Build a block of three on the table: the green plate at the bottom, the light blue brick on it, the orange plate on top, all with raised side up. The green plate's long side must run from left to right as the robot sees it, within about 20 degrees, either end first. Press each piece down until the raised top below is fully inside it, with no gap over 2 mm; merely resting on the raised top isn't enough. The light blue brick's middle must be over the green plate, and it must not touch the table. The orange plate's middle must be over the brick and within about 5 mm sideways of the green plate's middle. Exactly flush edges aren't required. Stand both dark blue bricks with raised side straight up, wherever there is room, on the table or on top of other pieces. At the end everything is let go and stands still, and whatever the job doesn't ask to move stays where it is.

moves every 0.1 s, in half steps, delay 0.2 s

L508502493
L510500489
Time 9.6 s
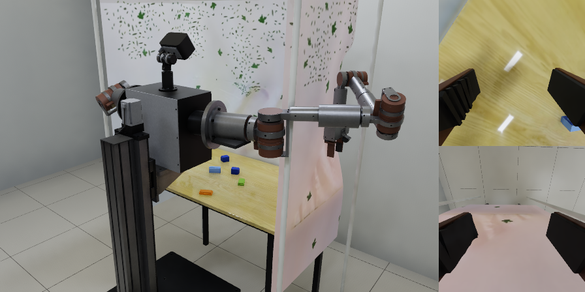C521 R615644602500600497437498423072e633595533 L448702780516596521599484497072e426683707

L525502472504502502500
L541504458504502504500e485516472
L558508442506502505500e481518466
L567510433510504507500
L574510425511504510500
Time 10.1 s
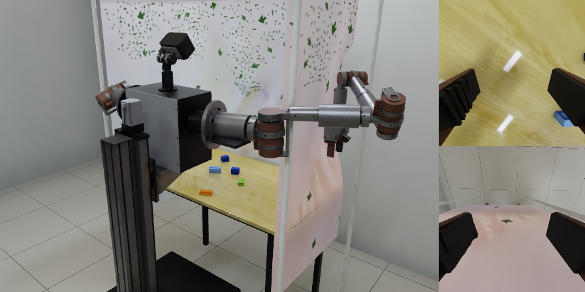C521 R615644602500600497437498423072e633595533 L457703772515596523599486497072e426684702

L575510423512502511500e489510465
L575510423513502509500e479516489
L575510426518502509500
L575510426521502508500
L573510427520502505500e504500506
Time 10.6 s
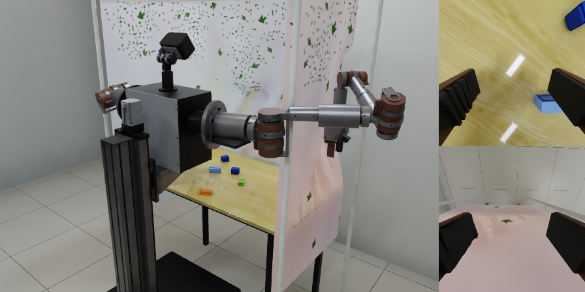C521 R615644602500600497437498423072e633595533 L479706750506593535600495495072e425686691

L562506439518502505500e506498514
L549504455518502505500
L531504471513502502500
L517502484506500501500e503498526
L507502495e501500530
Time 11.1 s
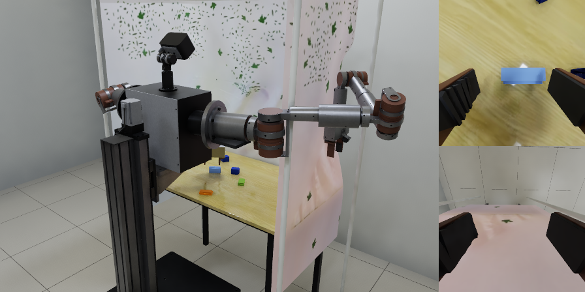C521 R615644602500600497437498423072e633595533 L494709734503588548600500494072e427686690

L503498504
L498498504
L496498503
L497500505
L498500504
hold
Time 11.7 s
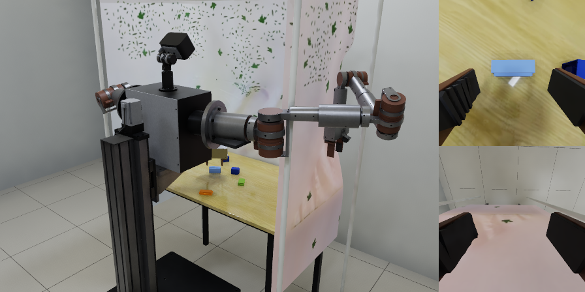C521 R615644602500600497437498423072e633595533 L496709733503587549600500494072e428685693

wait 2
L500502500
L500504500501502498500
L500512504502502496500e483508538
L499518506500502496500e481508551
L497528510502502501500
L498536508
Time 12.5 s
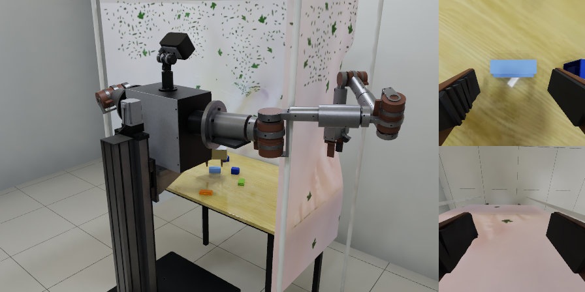C521 R615644602500600497437498423072e633595533 L495711734505587549600498493072e425686697

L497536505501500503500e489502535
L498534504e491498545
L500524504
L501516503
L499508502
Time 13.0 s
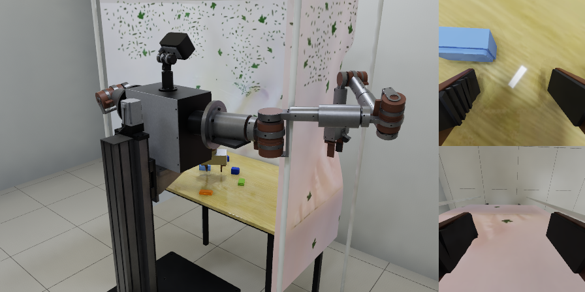C521 R615644602500600497437498423072e633595533 L495719735504586550600499493072e422687705

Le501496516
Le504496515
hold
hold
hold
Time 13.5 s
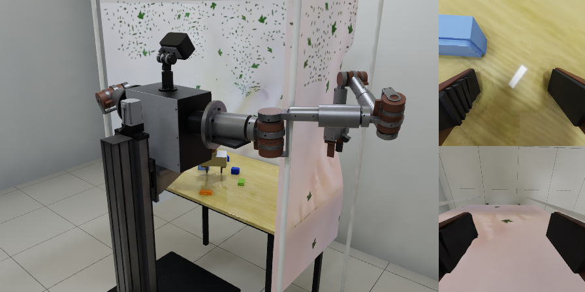C521 R615644602500600497437498423072e633595533 L495721735504587550600499493072e421687707

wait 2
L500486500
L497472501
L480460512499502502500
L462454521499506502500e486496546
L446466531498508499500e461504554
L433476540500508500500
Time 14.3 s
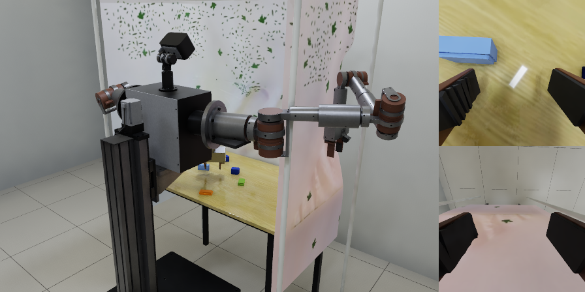C521 R615644602500600497437498423072e633595533 L492714737504587550600500491072e421687709

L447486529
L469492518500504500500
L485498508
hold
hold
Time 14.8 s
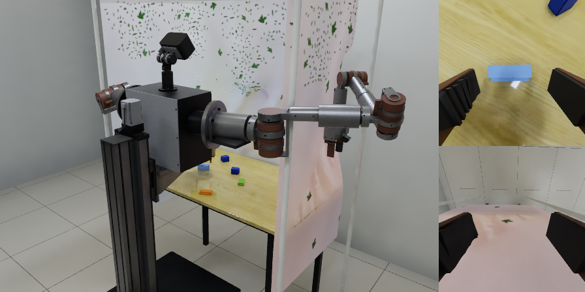C521 R615644602500600497437498423072e633595533 L480708744507587549599500486072e412688718

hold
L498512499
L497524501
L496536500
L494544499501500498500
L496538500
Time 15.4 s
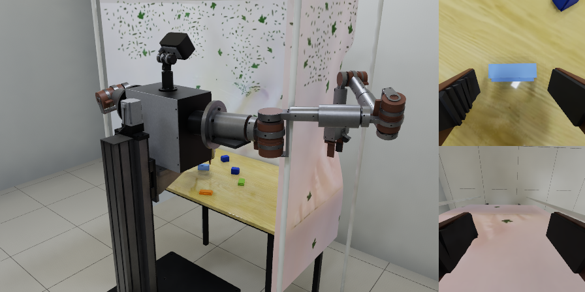C521 R615644602500600497437498423072e633595533 L480713744507587549599500485072e409689718

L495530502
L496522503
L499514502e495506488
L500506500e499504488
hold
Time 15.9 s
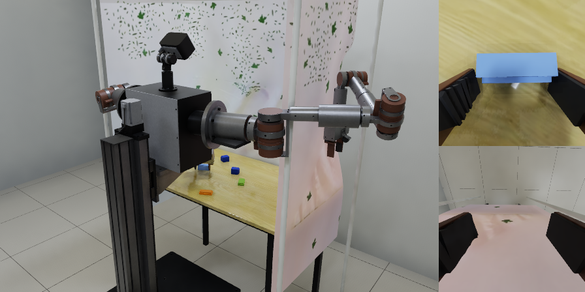C521 R615644602500600497437498423072e633595533 L478721745507586550599500486072e404691717

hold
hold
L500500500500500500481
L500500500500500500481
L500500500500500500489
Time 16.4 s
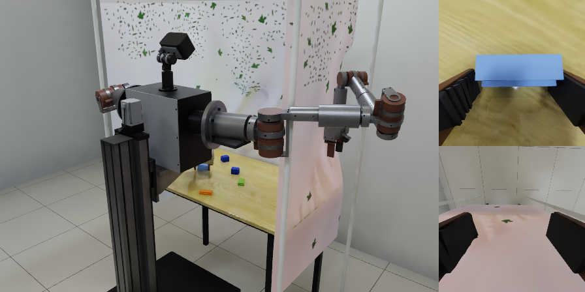C521 R615644602500600497437498423072e633595533 L478721745507586550599500486065e404691716

L500500500500500500490
L500500500500500500490
hold
hold
L507486495496498496490
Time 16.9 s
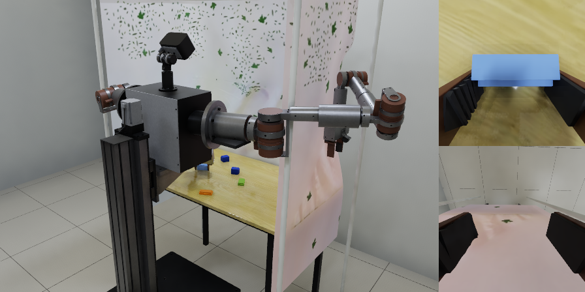C521 R615644602500600497437498423072e633595533 L478721745507586550599500486064e405691715

L515474488492494489490
L535466475481486475490
L548460462472480466490
L565468450460472455490
L581478438448464447490
L582482436441456448490
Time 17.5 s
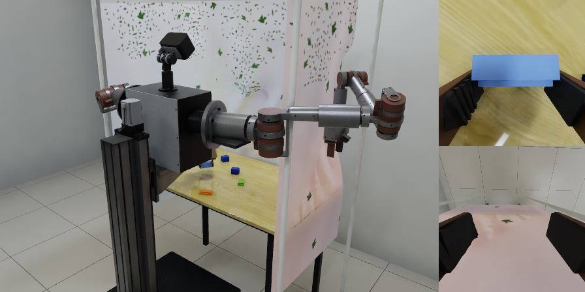C521 R615644602500600497437498423072e633595533 L490712737525591532596472505064e409692707

L586484431436452450490e509502437
L586488431430450451490e501500440
L584492431427448454490
L583498432422446459490
L586500431421448462490e471506456
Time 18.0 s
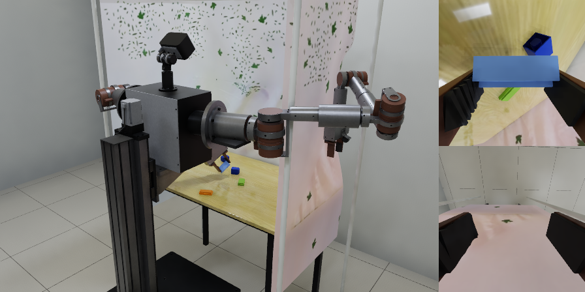C521 R615644602500600497437498423072e633595533 L514708718563578498557456569064e410692689

L569506443432456470490e463510481
L551514456446466475490
L532516472463478484490
L518514482479486494490e481506506
L509508491490494497490e487506516
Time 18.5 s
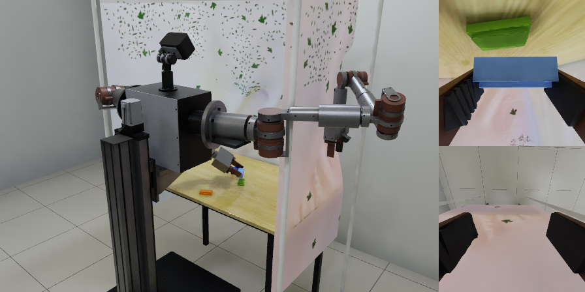C521 R615644602500600497437498423072e633595533 L531710704584552487517497598064e406693676

L502504496
hold
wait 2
L497502501
L497504501
L496508500502502501490e482510540
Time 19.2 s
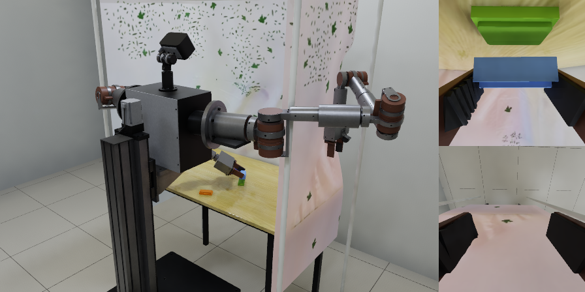C521 R615644602500600497437498423072e633595533 L533710703586550487514501599064e403694678

L493514501501504503490e477512551
L491514500
L496506503
L500506500
L500510500e493502514
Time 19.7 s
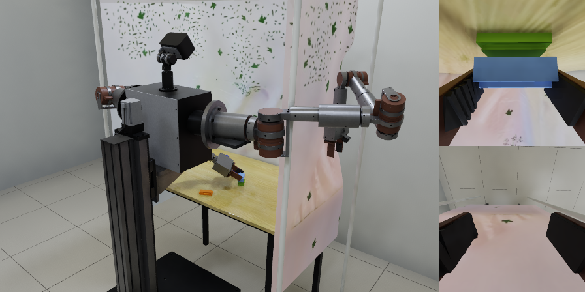C521 R615644602500600497437498423072e633595533 L531713703585551486516501599064e400695683

L500510500e493502514
L498508499
hold
hold
hold
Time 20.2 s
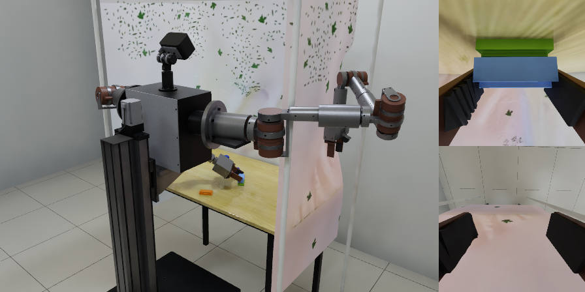C521 R615644602500600497437498423072e633595533 L531715703585551486516501599064e399695685

hold
L503500499499504502490
L505500498
L504500502
L502504501
L501504498
L501504498
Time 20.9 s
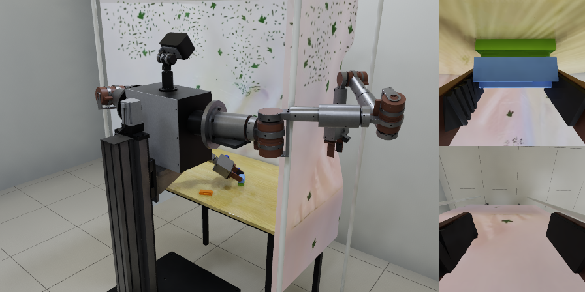C521 R615644602500600497437498423072e633595533 L532715703584552485517502599064e400695686

L500504500
L500504500
L501506498
L498506499
hold
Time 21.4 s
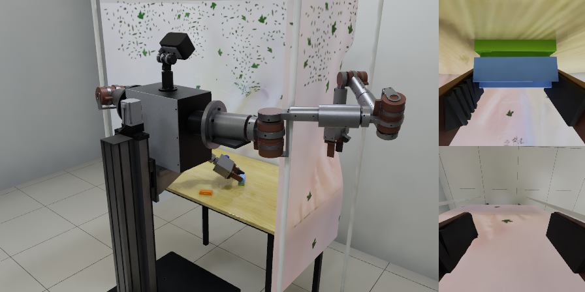C521 R615644602500600497437498423072e633595533 L532715703585551485517501599064e400695686

hold
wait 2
L500504500
L500508500
L500508500
L500506500
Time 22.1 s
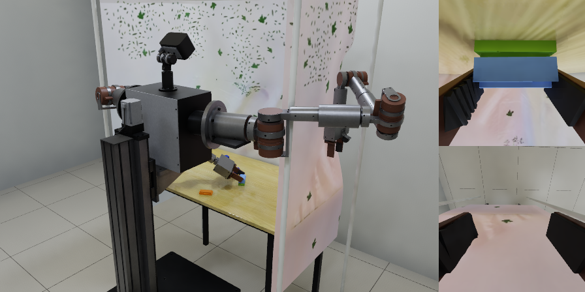C521 R615644602500600497437498423072e633595533 L532716703585551484517502598064e400695687

L500496500
L500488500
L501484498
L501482498
L500490500
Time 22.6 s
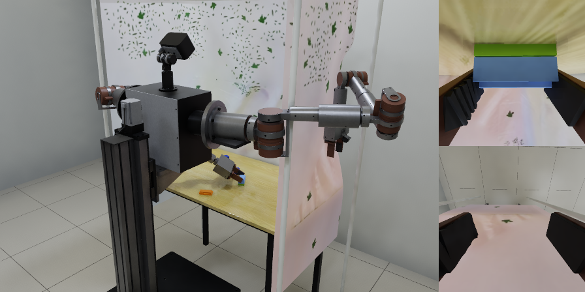C521 R615644602500600497437498423072e633595533 L532716703584552484518501598064e400695687

hold
hold
hold
L501506498501502503490
L500512500502504505490
L502510501
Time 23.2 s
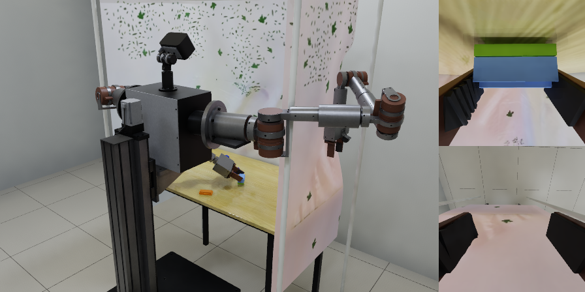C521 R615644602500600497437498423072e633595533 L532715703584553484518501598064e400695687

L502508501
L500506500
hold
hold
hold
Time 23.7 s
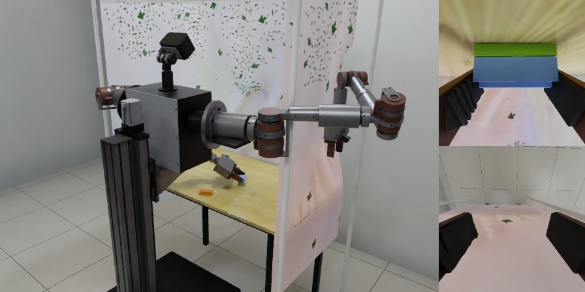C521 R615644602500600497437498423072e633595533 L532716703583553483519501598064e401695688

L500498500500500500514
L500500500499500502509
hold
L500498500
L497488501
L497478501
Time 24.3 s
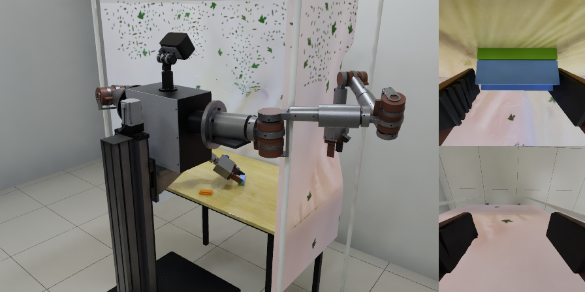C521 R615644602500600497437498423072e633595533 L532717703582554483519502598073e401695688

L494468499502502501500
L490462497
L480474490506514505500
L473490482512524511500
L460496473520538514500e506496559
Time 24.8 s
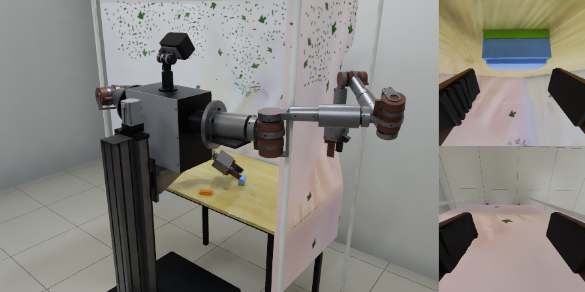C521 R615644602500600497437498423072e633595533 L529710701580556480524500597073e402695692

L448498465525548517500
L439500460534558522500
L434500453540566523500
L431498459542566523500
L429498455542568523500
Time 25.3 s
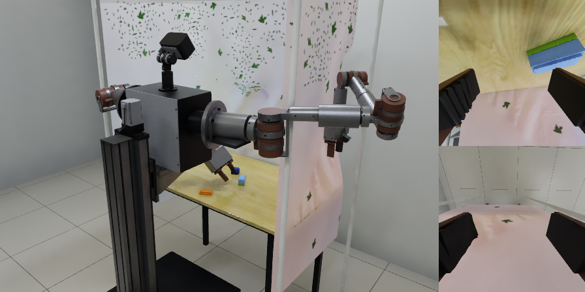C521 R615644602500600497437498423072e633595533 L514710691554577465568485571073e408691709

L435496456543566522500
L432498457545564523500
L438496460543560522500
L442498460538554522500e564478463
L454498468531544518500e549490448
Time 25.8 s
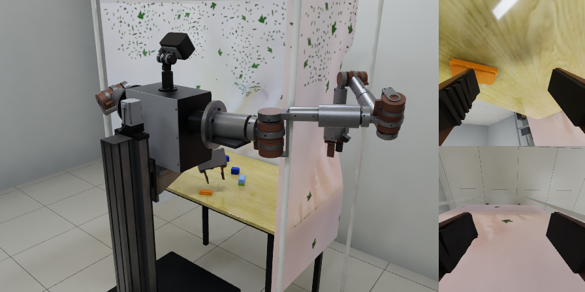C521 R615644602500600497437498423072e633595533 L494711680515597480599487511073e423683720

L467496472525532513500
L478498482518520509500
L489498490509512505500
L496498496504506502500
Le500504487
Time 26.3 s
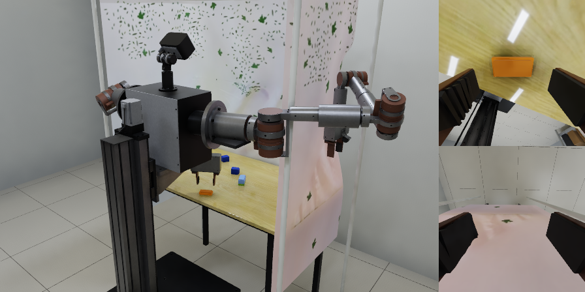C521 R615644602500600497437498423072e633595533 L485711674500600498598500482073e433679713

Le499504488
hold
hold
hold
hold
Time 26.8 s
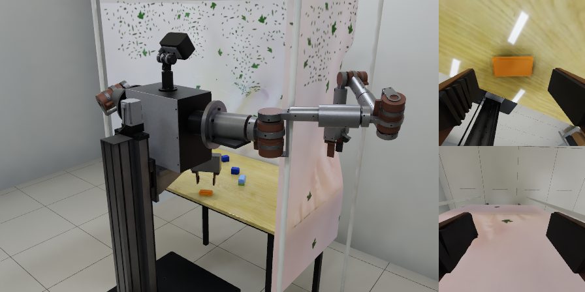C521 R615644602500600497437498423072e633595533 L485710674500600500598500481073e432680712

hold
L499502502
L500504500
L498516499
L498526499501500498500
L497532501e475520483
L496538500e472524475
L496536498
L497530501501500503500
L500520500e487512478
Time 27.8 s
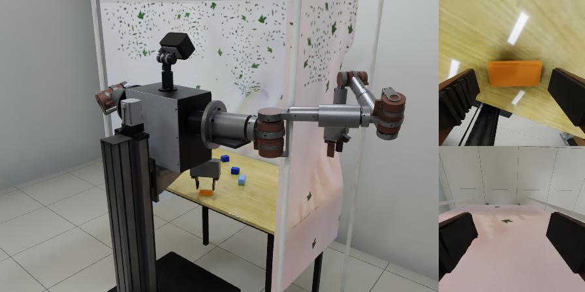C521 R615644602500600497437498423072e633595533 L485719673501600500598499481073e428683709

L500512500e486514470
L499506497
hold
hold
hold
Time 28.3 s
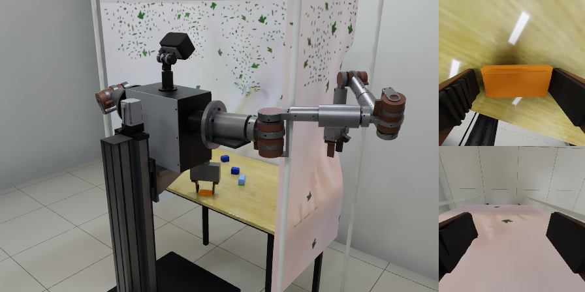C521 R615644602500600497437498423072e633595533 L485722674500600501598500481073e425685706

L499500502500500500480
L499500502500500500480
L500500500500500500490
L500500500500500500490
L500500500500500500490
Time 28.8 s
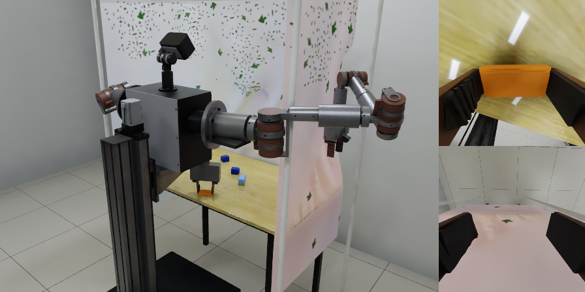C521 R615644602500600497437498423072e633595533 L485722674500600501598500481064e426685706

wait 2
L509488505500508500490
L515474510502518501490
L535466524504536502490
L552462535504552502490e551460528
L570468551504570502490e557448538
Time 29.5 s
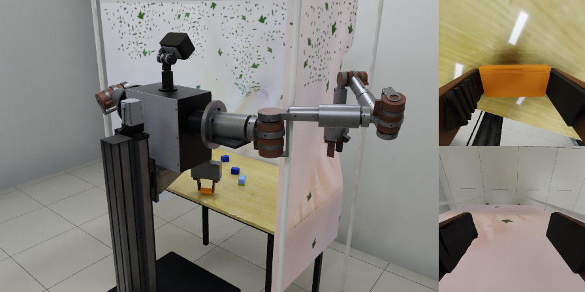C521 R615644602500600497437498423072e633595533 L488718676498600502594502465064e431681710

L583476558501584503490
L589478567501584503490
L591476568501584503490
L591476568500580500490e550432525
L587478564497578501490e542442510
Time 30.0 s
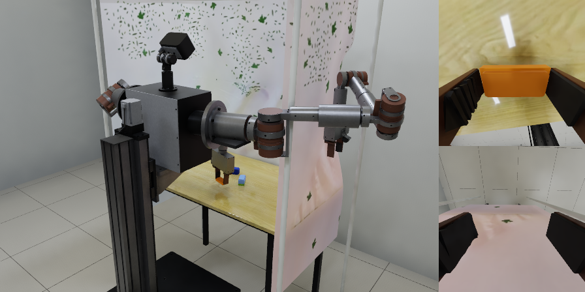C521 R615644602500600497437498423072e633595533 L510712690498600503540503408064e446664721

L573486550496562500490
L559494543496550498490
L539496529497534496490
L521500517498516499490e507494495
L511500510500508500490e504502488
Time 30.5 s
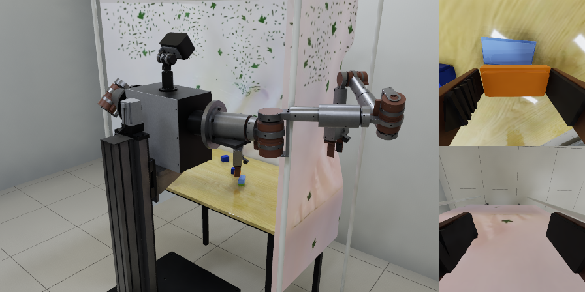C521 R615644602500600497437498423072e633595533 L526709703500600500488500401064e454651726

hold
hold
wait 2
L504504496
L510508494
L512510495
